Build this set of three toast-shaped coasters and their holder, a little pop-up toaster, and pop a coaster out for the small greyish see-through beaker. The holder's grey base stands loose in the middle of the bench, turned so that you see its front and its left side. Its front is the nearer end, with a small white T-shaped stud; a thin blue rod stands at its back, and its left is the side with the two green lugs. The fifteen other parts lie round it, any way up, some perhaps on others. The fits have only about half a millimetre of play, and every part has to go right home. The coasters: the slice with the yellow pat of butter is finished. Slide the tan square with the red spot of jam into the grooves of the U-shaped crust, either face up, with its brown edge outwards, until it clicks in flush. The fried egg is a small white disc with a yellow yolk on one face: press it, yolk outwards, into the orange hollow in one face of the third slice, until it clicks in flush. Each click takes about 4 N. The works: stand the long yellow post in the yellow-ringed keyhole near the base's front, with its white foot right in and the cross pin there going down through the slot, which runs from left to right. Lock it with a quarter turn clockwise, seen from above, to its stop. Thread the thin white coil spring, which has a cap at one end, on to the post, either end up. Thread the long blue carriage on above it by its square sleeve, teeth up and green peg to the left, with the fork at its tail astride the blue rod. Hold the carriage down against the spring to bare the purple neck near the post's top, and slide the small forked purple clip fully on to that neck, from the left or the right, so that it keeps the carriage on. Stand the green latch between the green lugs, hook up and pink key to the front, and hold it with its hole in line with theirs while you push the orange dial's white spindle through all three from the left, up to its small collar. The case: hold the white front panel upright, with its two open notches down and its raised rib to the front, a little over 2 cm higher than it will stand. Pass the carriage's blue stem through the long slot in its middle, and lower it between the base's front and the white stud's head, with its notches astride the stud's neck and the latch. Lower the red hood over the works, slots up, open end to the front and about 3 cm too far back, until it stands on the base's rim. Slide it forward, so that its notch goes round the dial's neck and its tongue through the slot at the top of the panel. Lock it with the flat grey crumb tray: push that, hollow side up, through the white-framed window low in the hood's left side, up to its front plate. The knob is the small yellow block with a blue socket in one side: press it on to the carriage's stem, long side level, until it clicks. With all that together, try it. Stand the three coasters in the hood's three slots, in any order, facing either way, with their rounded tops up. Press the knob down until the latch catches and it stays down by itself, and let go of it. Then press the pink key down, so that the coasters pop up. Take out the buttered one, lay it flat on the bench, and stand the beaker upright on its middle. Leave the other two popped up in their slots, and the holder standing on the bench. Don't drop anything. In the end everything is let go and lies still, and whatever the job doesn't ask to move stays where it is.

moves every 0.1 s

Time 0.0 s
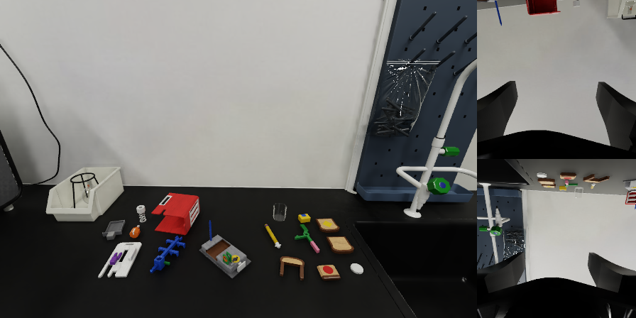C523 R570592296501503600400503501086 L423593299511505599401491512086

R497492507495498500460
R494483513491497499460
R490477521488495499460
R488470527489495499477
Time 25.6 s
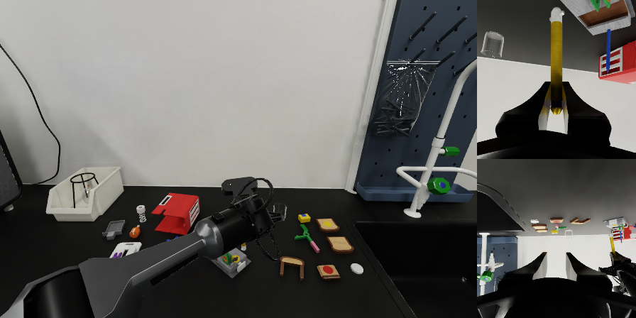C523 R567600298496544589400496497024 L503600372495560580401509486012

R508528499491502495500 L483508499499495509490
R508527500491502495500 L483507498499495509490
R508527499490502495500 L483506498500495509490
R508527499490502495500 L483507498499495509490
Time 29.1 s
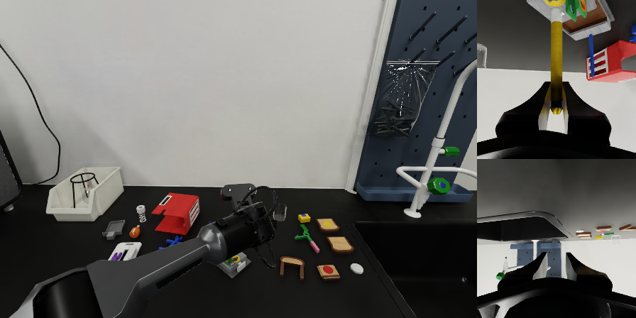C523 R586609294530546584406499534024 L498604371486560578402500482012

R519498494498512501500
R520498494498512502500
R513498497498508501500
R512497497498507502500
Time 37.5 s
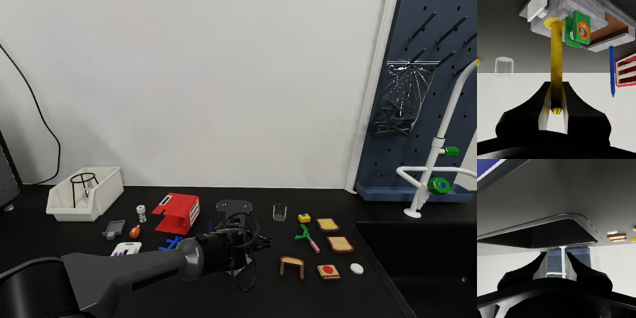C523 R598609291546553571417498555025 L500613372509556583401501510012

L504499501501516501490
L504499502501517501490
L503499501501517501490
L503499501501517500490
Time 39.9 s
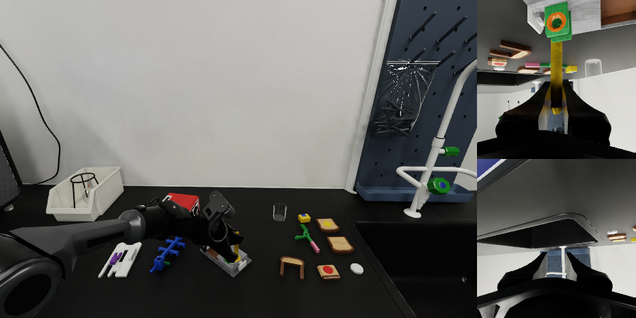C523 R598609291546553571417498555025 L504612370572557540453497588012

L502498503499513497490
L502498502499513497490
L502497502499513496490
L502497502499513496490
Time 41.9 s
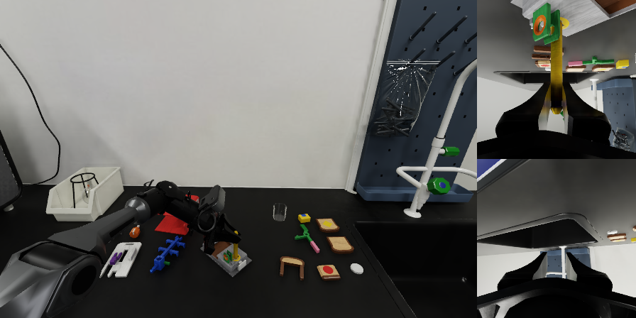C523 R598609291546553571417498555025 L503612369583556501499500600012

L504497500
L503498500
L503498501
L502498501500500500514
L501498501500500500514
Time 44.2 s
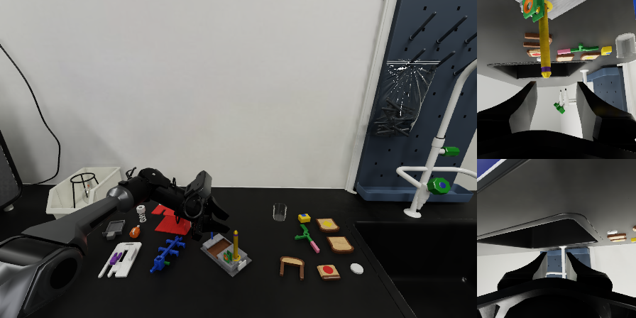C523 R598609291546553571417498555025 L495601373584554509493494600042

L462484518502491500500
L463490518499486503500
L464494520496481506500
L465496521494477507500
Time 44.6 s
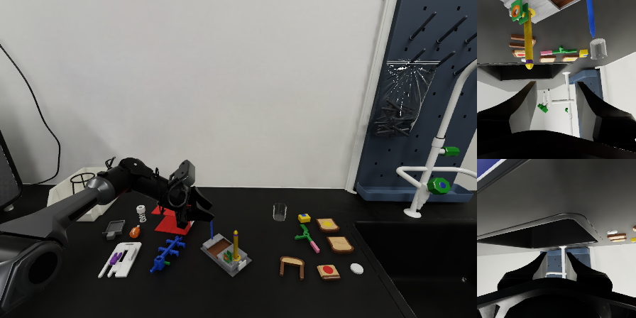C523 R598609291546553571417498555025 L483596377579558520480494598042

L465498523494475507500
L463500525494473507500
L461502527495472506500
L458502530497472505500
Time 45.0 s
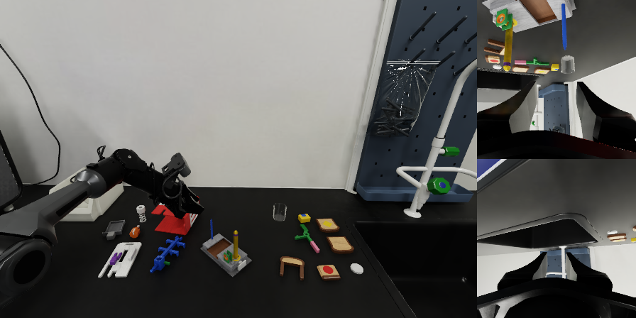C523 R598609291546553571417498555025 L474595382568566533457499590042

L456502531498472505500
L455502532499471504500
L454501533501471504500
L453498535503471503500
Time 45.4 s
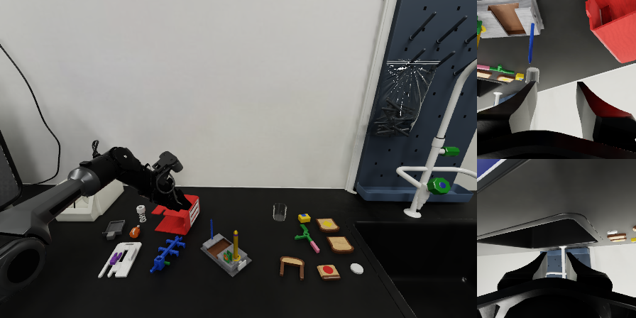C523 R598609291546553571417498555025 L463597389553571546434501575042

L451497536504471503500
L450497537506471502500
L449499538507471502500
L449502538507471502500
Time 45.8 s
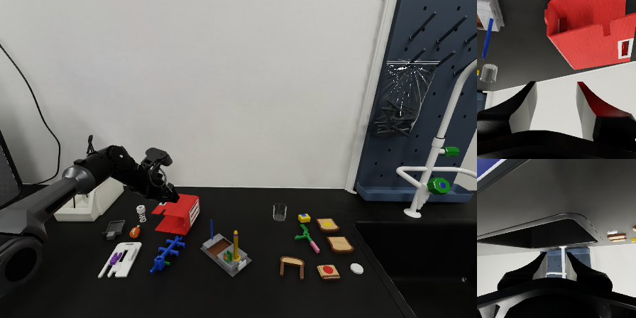C523 R598609291546553571417498555025 L451596396538572558416501553042

L448504538508471502500
L447504539509472502500
L447502539511472502500
L447502538513473502500
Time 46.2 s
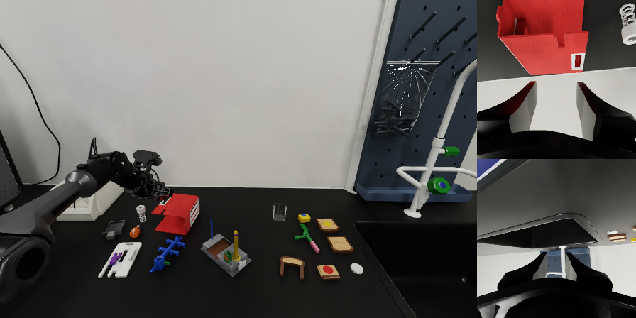C523 R598609291546553571417498555025 L438601404520571567404501527042

L448501538514473502500
L450501537515475501500
L454500534515477501500
L462496528515483503500
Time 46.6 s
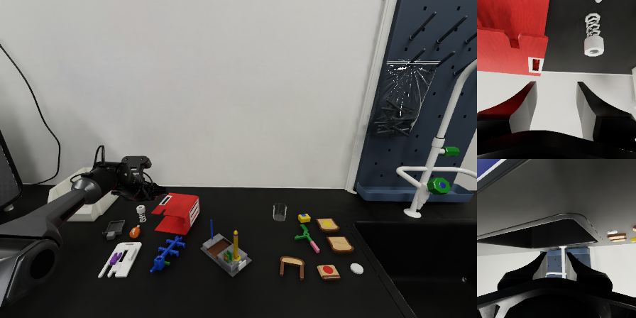C523 R598609291546553571417498555025 L426606411502568573400504499042

L469495524513490504500
L475494522512495506500
L477495520510497507500
L479494519510498507500
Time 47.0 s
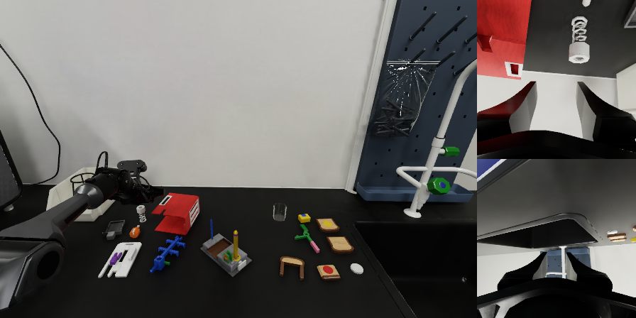C523 R598609291546553571417498555025 L422610414497566575401506491042

L480492518510499507500
L481490517510499507500
L482488517510499507500
L483487517510499507500
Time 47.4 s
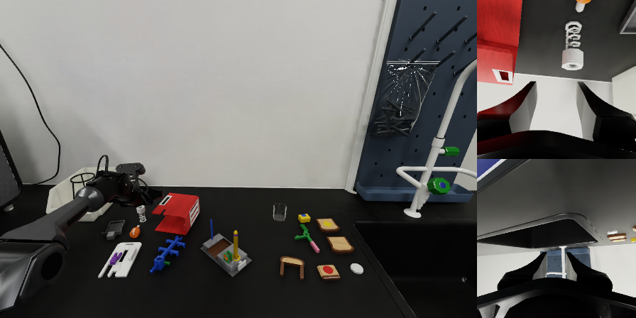C523 R598609291546553571417498555025 L419613416495567575401506488042

L483488517510499508500
L484487515509500508500
L485485513509500508500
L486483512509501508500
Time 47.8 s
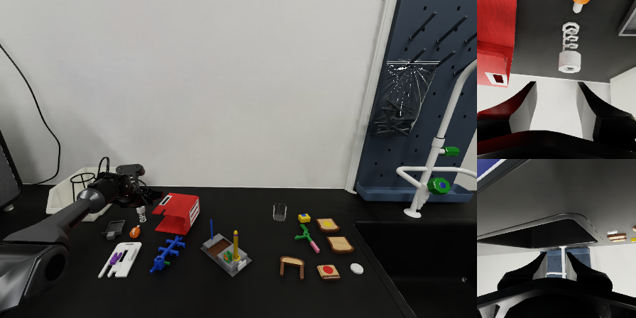C523 R598609291546553571417498555025 L418614417494566575401506487042

L487482512509501508500
L487482512509501508500
L487482512509501508500
L489485511508501507500
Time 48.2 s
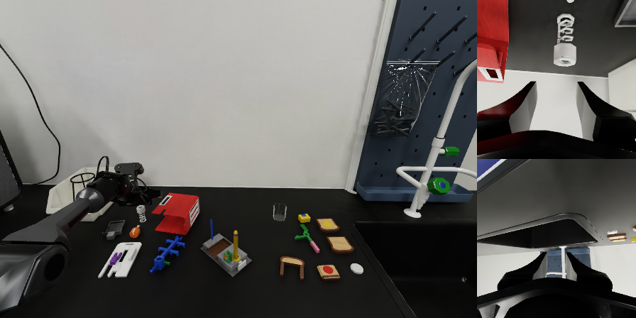C523 R598609291546553571417498555025 L417613418493564576401504487042

L493489508507501505500
L497493505504501503500
L500497502
hold
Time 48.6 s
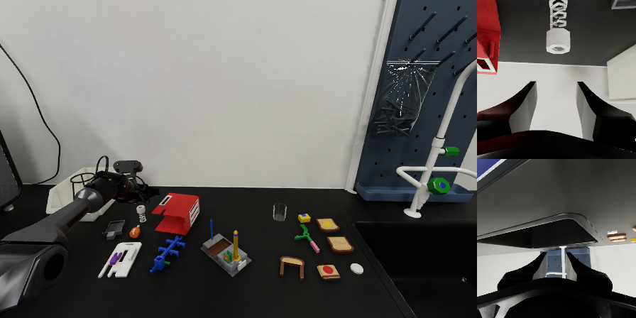C523 R598609291546553571417498555025 L415610420491560580401501488042

hold
L500510500
L501519501
L501517501
L502518501
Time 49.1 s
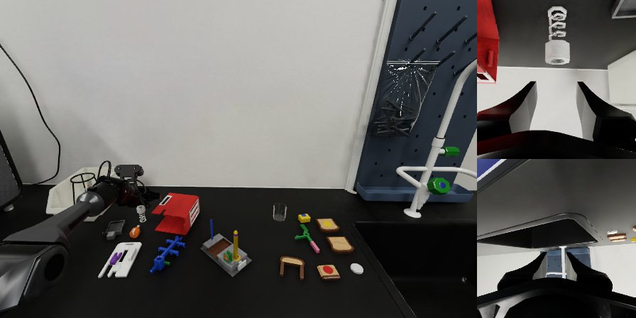C523 R598609291546553571417498555025 L415614420491559580401500489042

L502518501
L502518500
L502518500
L501516500
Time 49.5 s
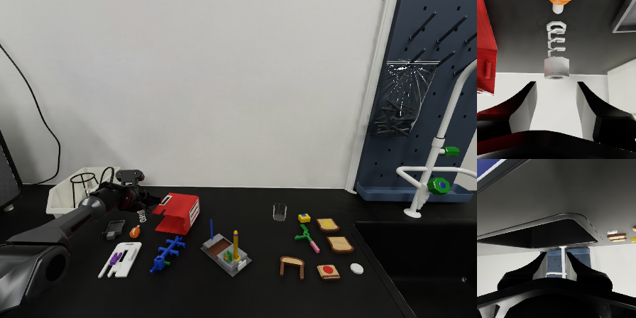C523 R598609291546553571417498555025 L414618420491559580401500488042

L501513500
L501512500
L501512499
L501513499
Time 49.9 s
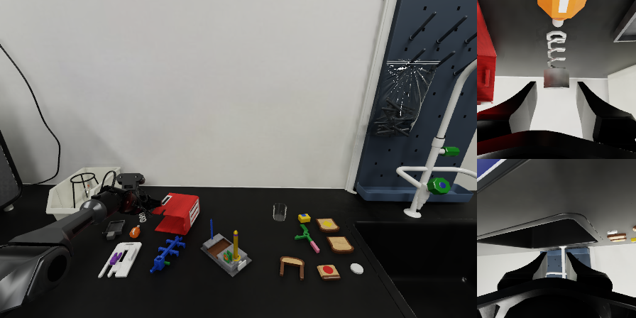C523 R598609291546553571417498555025 L414621420491559580401500488042

L501511499
L501508499
L501506499
L501504499
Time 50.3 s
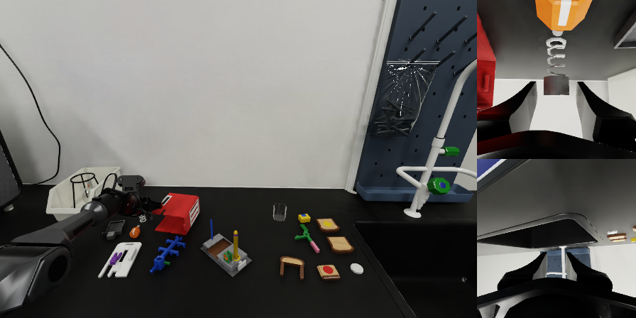C523 R598609291546553571417498555025 L414623420490559580401500488042

L501504499
L501505499
L501504499
L501503499
L502502499
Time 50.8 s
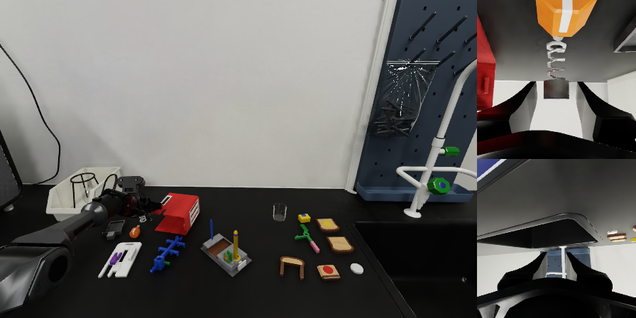C523 R598609291546553571417498555025 L414624420490559580401500488042

hold
hold
L501499500500501500460
L501499500500501500460
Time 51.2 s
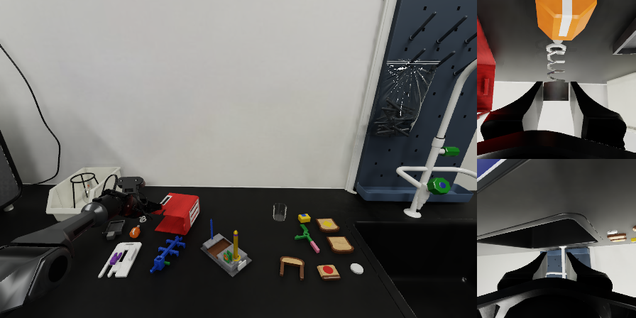C523 R598609291546553571417498555025 L414624420490560580401500488027

L501499500500501500472
L501499500500501500476
L501499500500500500476
L500499500500500500476
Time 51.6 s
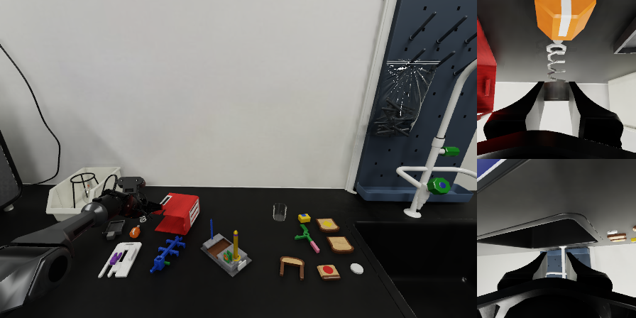C523 R598609291546553571417498555025 L414624420491560580401500489025

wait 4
L500488500
L500476499
L504456497504501500490
L508439496507502500490
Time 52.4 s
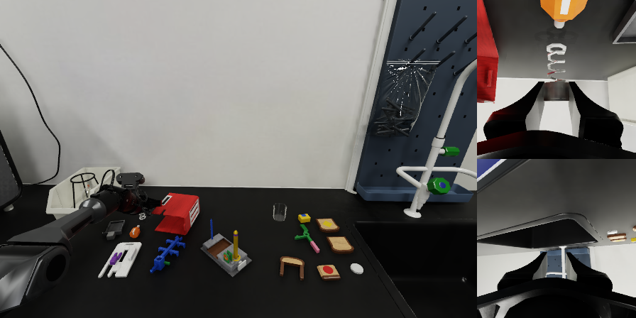C523 R598609291546553571417498555025 L415618420491559580401501489025

L519433491508503500490
L529438485507505500490
L536455481503508501490
L538469480499511502490
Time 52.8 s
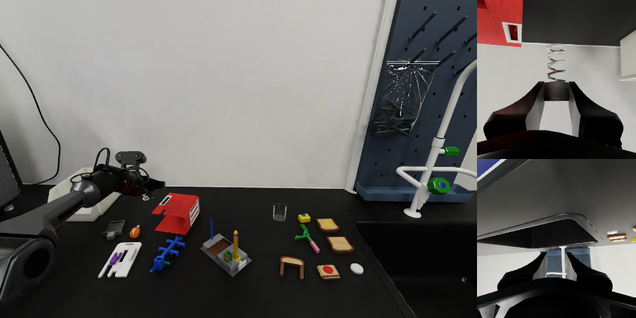C523 R598609291546553571417498555025 L424598416496553585400501495025

L532480482498511502490
L532487481497512502490
L534489480496513502490
L538489479496514502490
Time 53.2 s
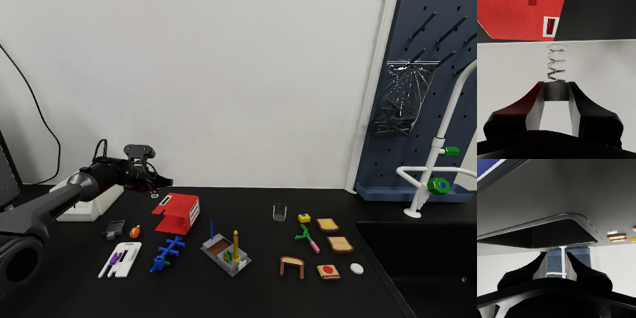C523 R598609291546553571417498555025 L435592410507556583400499509025

L528493485497510502490
L529495485497511502490
L532497483497512501490
L537498479496515501490
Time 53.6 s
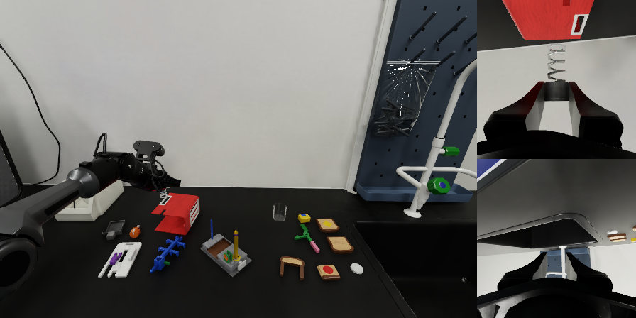C523 R598609291546553571417498555025 L444589404516558580402497522025

L529499485497511501490
L530499484497511501490
L533501482497513500490
L538502479497515500490
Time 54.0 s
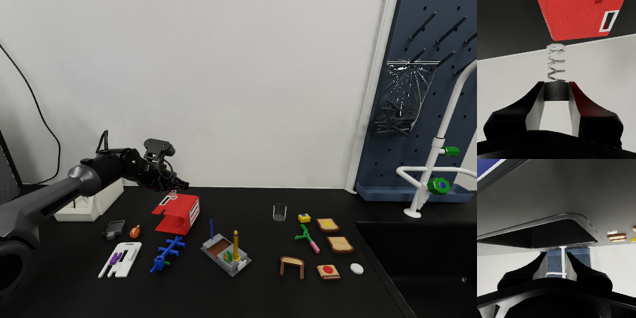C523 R598609291546553571417498555025 L454587399526560576407496535025

L542503477497516500490
L543504477497517500490
L540505478496516500490
L540506478496517500490
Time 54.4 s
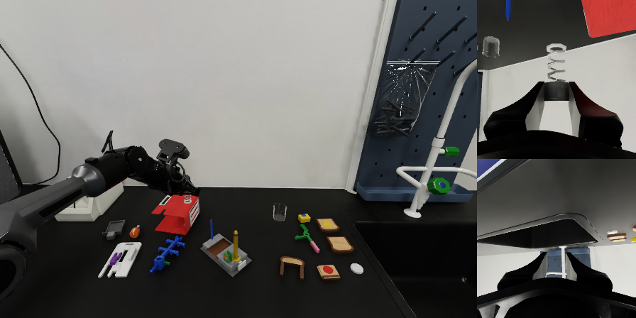C523 R598609291546553571417498555025 L467586391539561569415496552025

L541507477496517499490
L538507479497516499490
L540507478497517498490
L541509476497519498490
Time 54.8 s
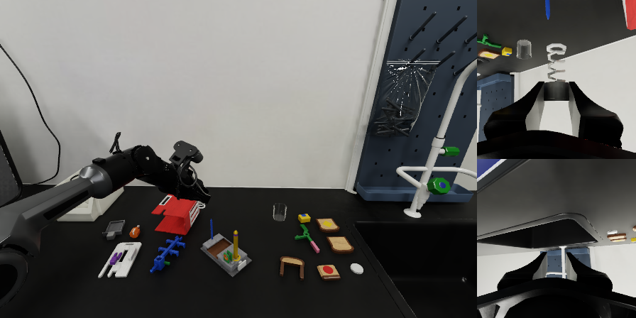C523 R598609291546553571417498555025 L479586385550562560426495567025

L536509478497517498490
L537510478497518497490
L536511479497517496490
L533511480496516496490
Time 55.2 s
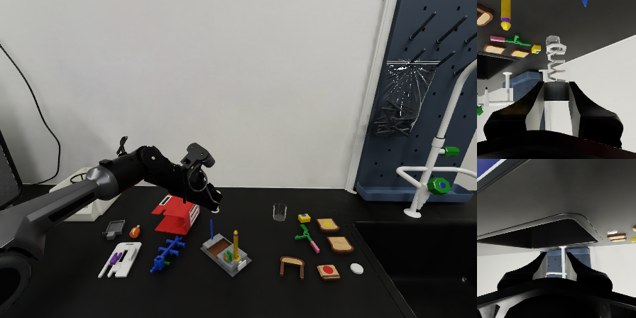C523 R598609291546553571417498555025 L489585379561560551439494579025

L530513482495513496490
L526515484495511497490
L524514487495509497490
L521514488494507497490
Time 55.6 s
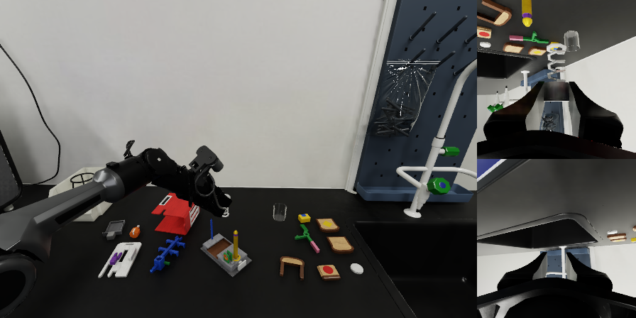C523 R598609291546553571417498555025 L495586375566560545448494585025

L518514489494506497490
L517512490494505497490
L516511491494505497490
L516511491494505497490
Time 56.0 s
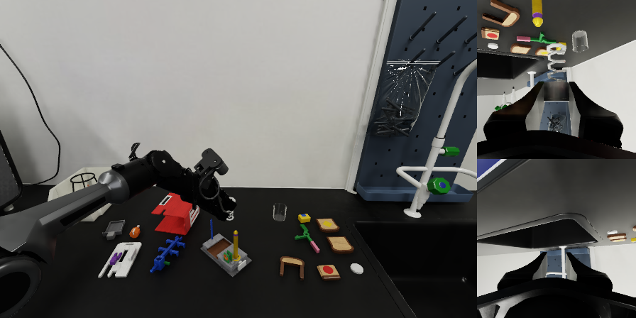C523 R598609291546553571417498555025 L498587373568560543451494587025

L516511491494505497490
L514509492495504496490
L511508493495503496490
L509508494494503496490
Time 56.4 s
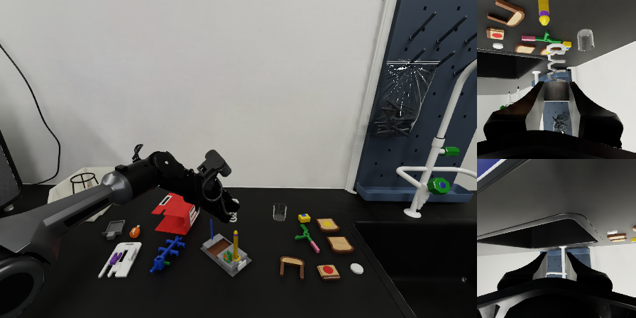C523 R598609291546553571417498555025 L500587372569560541453494588025

L508509495494502497490
L507509495494502497490
L507509495494502497490
L506507496495502498490
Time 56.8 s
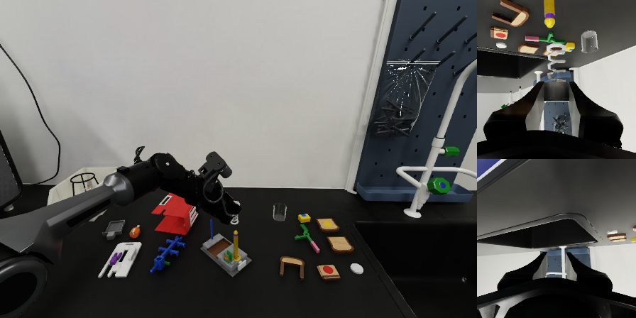C523 R598609291546553571417498555025 L501589371570560538454498589025

L504504497497501498490
L502501499
hold
hold
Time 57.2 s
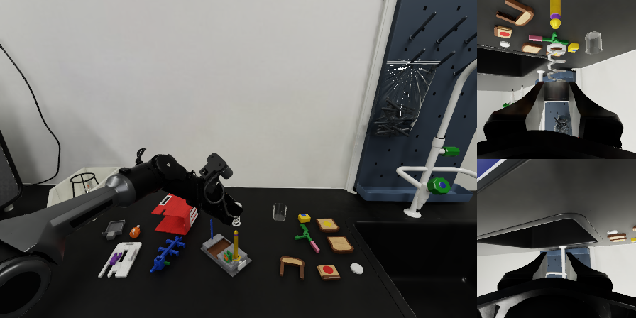C523 R598609291546553571417498555025 L502589371571560537454500589025

hold
hold
L499504500
L499506499
L499507499
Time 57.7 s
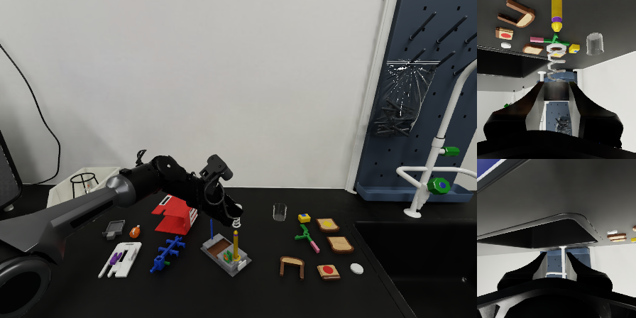C523 R598609291546553571417498555025 L502591370571560536455500589025

L499507500
L498507500
L498505500
L499502500
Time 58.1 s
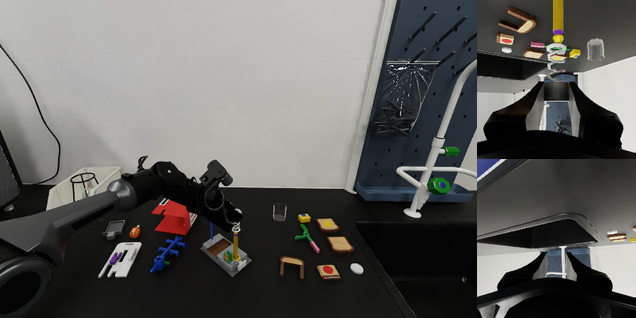C523 R598609291546553571417498555025 L502594370571560536455501589025

L499498501
L499497500
L499497500
L499497500
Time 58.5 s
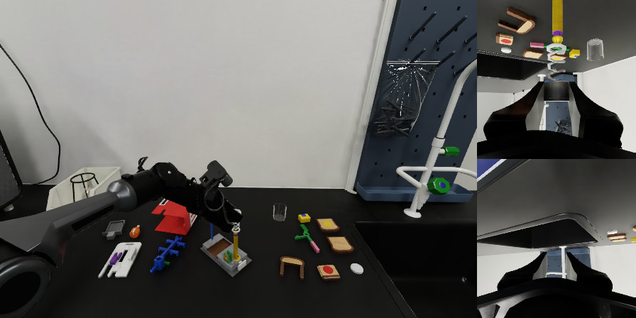C523 R598609291546553571417498555025 L502594370571560536455500589025

L499497500
L499497500
hold
hold
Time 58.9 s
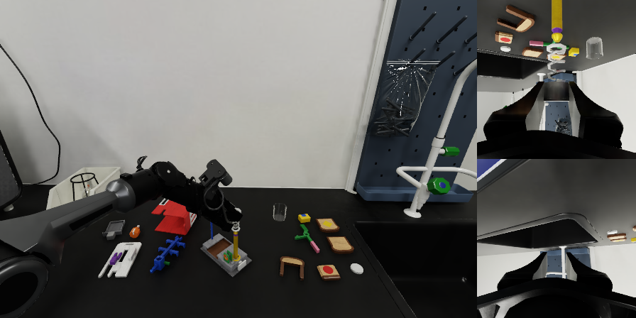C523 R598609291546553571417498555025 L502593370571560537454500589025

hold
hold
L500503500
L500505500
L500504500
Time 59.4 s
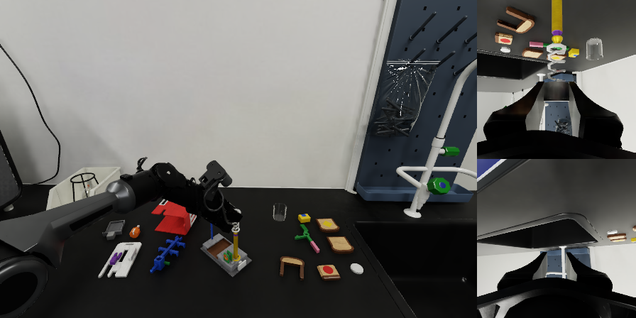C523 R598609291546553571417498555025 L502594370571560537454500589025

L500502500
hold
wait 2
L499502501
L498503502
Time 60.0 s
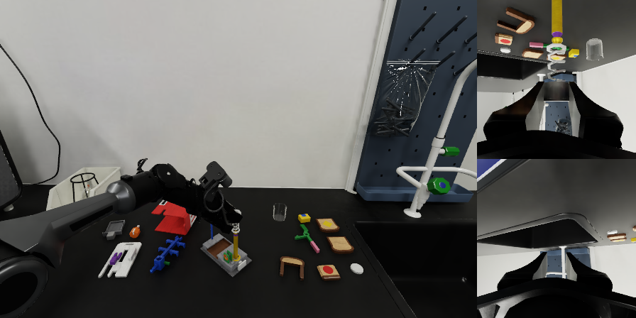C523 R598609291546553571417498555025 L502594370571560537454500589025

L498503502
L499505502
L499506501
L499507501
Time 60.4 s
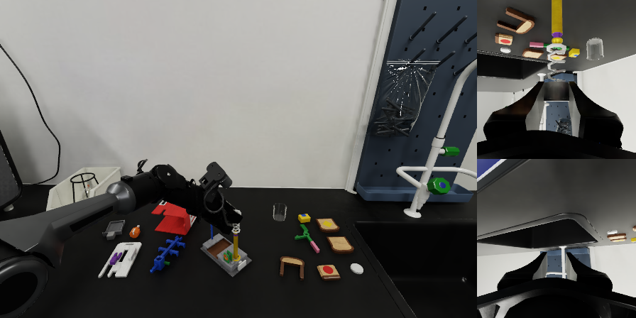C523 R598609291546553571417498555025 L502595370572559537455500589025

L499507501
L499506501
L500507501
L500507501
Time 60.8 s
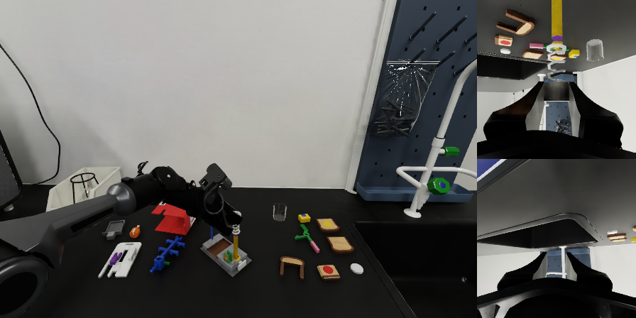C523 R598609291546553571417498555025 L502596370572559537455499589025

L499508501
L499508501
L499508501
L500506501
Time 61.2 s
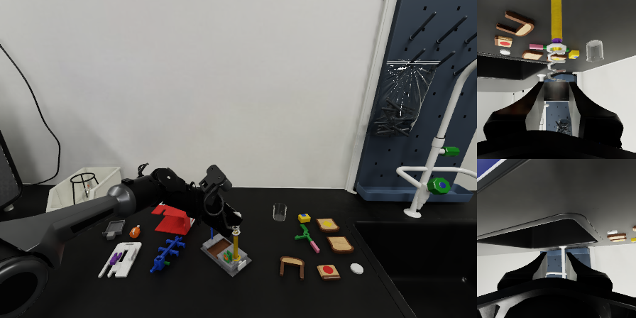C523 R598609291546553571417498555025 L502596370572559537455499589025

L499505501
L499506501
L499506501
L500505500
L500504500
L500503500
